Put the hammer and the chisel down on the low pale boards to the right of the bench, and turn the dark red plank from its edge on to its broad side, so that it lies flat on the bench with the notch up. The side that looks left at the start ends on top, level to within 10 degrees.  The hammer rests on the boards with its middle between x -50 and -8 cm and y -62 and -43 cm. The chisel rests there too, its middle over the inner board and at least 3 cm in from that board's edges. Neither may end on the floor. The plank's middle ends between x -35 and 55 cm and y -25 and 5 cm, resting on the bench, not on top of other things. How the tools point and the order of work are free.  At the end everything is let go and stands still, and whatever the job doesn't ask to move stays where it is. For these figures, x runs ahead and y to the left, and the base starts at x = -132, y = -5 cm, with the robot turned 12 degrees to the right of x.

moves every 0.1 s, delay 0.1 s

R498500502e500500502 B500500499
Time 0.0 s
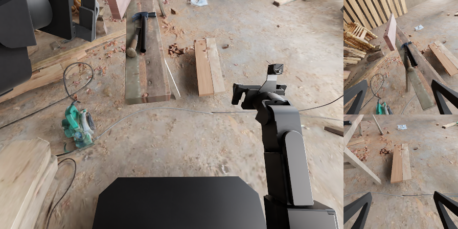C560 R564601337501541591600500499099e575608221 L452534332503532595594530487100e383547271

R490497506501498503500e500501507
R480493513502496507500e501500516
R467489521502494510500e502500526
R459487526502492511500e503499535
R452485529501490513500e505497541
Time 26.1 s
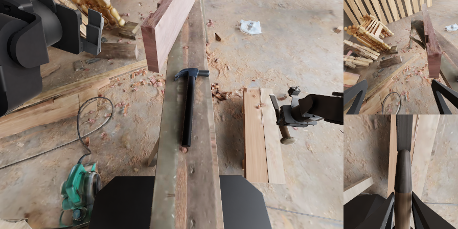C560 R611638318503599514600499490026e638534267 L455540332504532595594531486100e386552268

R495500503e502503504 L499503501e499506513
R495500502 L499503501e499506513
R495500502 L500502501e499505513
R496500502 L500502501e500505514
R497500502 Le500505514
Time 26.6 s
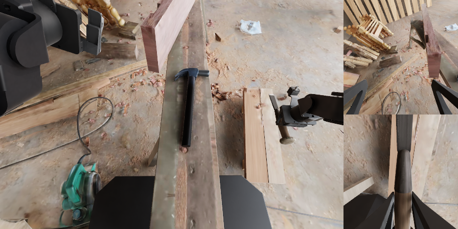C560 R610638318502599514600499490026e638534267 L455540332504532595594530486100e386552268

R499500502 Le499505513
R499500502 Le499505514
Le499505514
Le499505513
R499515497
R498530494
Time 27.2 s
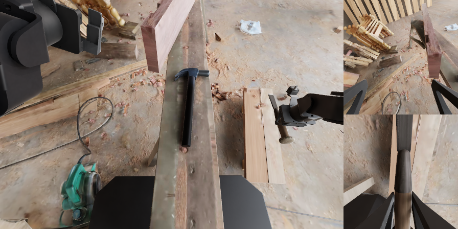C560 R610638319501599515600500491026e637535268 L455540332504532595594530486100e386552268

R499542489
R502532489497501499490
R505529491498502498490
R505533492
R502542487
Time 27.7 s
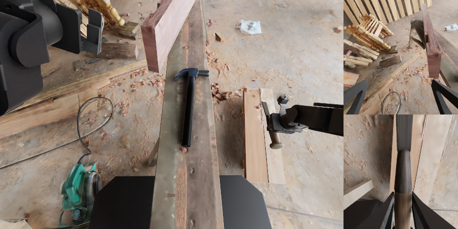C560 R608652317501599516600501490026e633544271 L455540332504532595594530486100e386552268

R502532488
R505530491
R506534492
R506540487
R503531488
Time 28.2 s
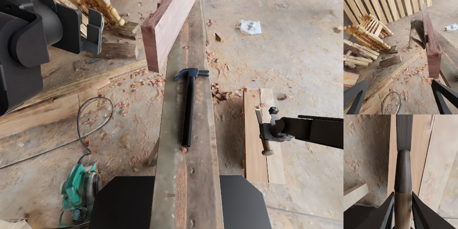C560 R607668314501599515600501490026e627554273 L455540332504532595594530486100e386552268

R506524494
R508522498
R508523496
R505518494
R506514497
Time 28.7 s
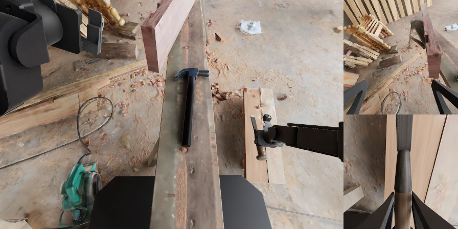C560 R606679312501599514600501491026e621562275 L455540332504532595594530486100e386552268

R507512498
R506512497
R504510496
R504509497
R504510497
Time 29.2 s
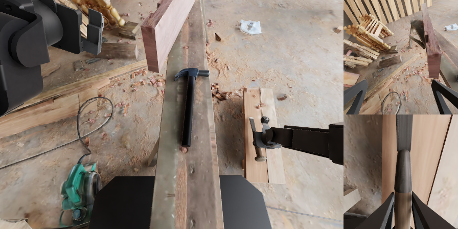C560 R607683312501599514600500490026e618565275 L455540332504532595594530486100e386552268

R504511497
R504509496
R505505497
R505503497
R504502497
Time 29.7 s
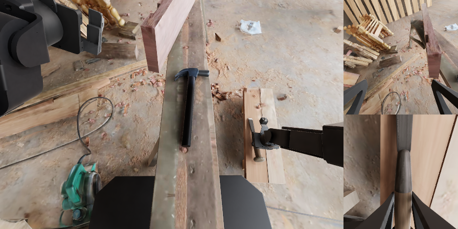C560 R607686312501599514600500490026e616568276 L455540332504532595594530486100e386552268

R504502497
R503502497
R504502497
R502501499
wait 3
R501503500
R502505500
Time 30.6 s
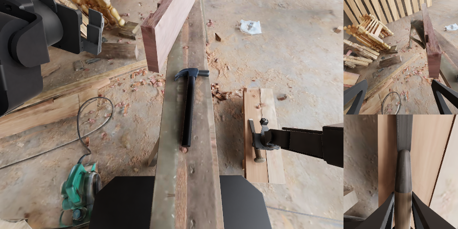C560 R607686312502599514600500490026e616568275 L455540332504532595594530486100e386552268

R504506499
R501506498
R498505499
R498504499
R497503498500499500540
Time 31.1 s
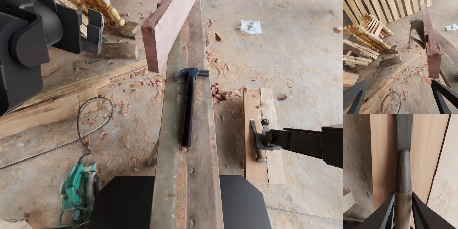C560 R609687312502599514599499490026e616569275 L455540332504532595594530486100e386552268

R498502498500500500540
R497503497499499500534
R497503497499499500514
R497502498
R497502498
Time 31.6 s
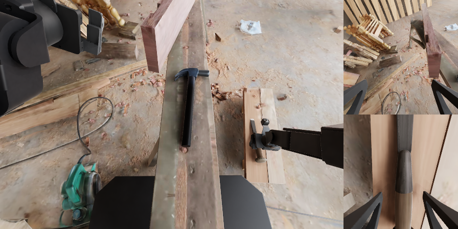C560 R609687312502599515599499490065e616569275 L455540332504532595594530486100e386552268

R498502498
R499502498
R500492499
R502483500
R501469503
R507458508
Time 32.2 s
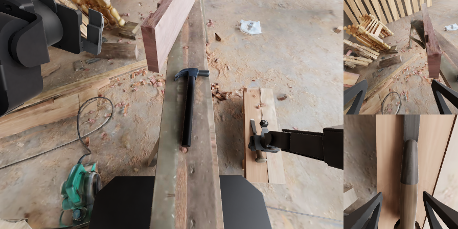C560 R607685309502599512599499490065e618566274 L455540332504532595594530486100e386552268

R501444513503500501500
R494438511502499502500
R486435511501498503500
R483436513502498502500
R477438515501498502500
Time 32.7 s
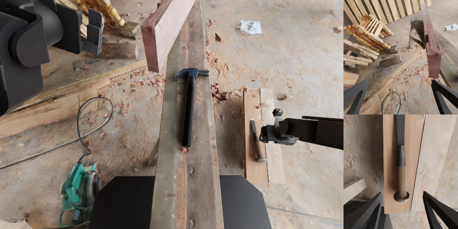C560 R608660311504599511599498487065e631549271 L455540332504532595594530486100e386552268

R474440514499498503500
R472440518500498503500
R474441517500499502500
R475441517500500501500
R475441517500500502500
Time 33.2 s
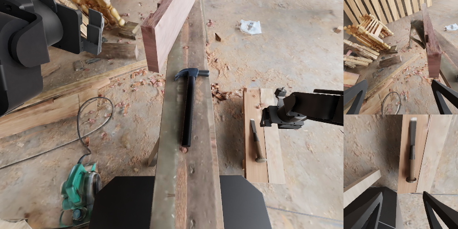C560 R597634315503600505599498488065e634536272 L455540332504532595594530486100e386552268

R473441517
R473441518501499502500
R468442518500499502500
R463444522501498502500
R456451522501498502500
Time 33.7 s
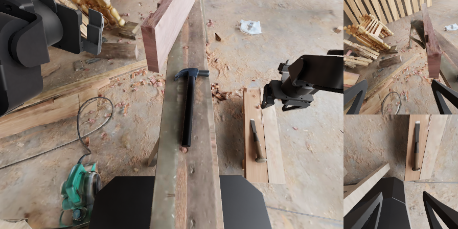C560 R586608320502600499599498485065e632525278 L455540332504532595594530486100e386552268

R455455522
R455467519502498502500
R459476517502498502500
R466482515
R478485513
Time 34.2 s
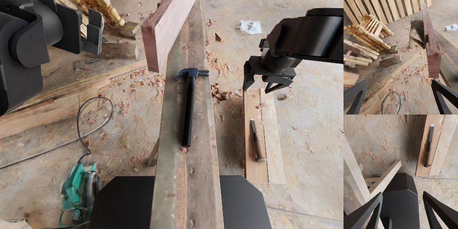C560 R565594326501600497599499487065e621520291 L455540332504532595594530486100e386552268

R478487515502500501496
R473491515
R463491518
R474491513
R478494513
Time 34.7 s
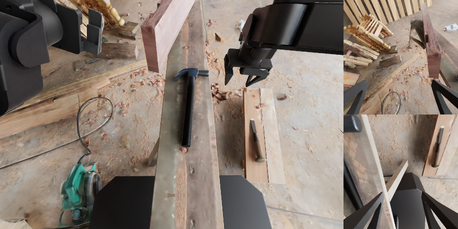C560 R552592330500600497599499488061e611521300 L455540332504532595594530486100e386552268

R475497515
R462498515
R473497510e476497513
R478500510e478498511
R478499515
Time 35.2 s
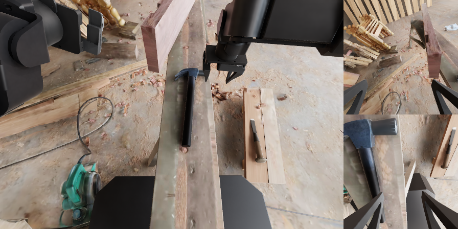C560 R537592333499600497599501488061e597522307 L455540332504532595594530486100e386552268

R470499516
R476499511
R485502511502502499494
R489505510502502499494
R488506507
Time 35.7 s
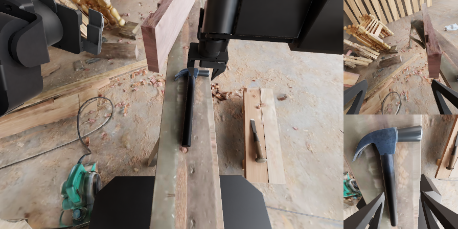C560 R527593337500600498599500487058e587523311 L455540332504532595594530486100e386552268

R490506505
R494505506
R495504506
R494504505
R494503505
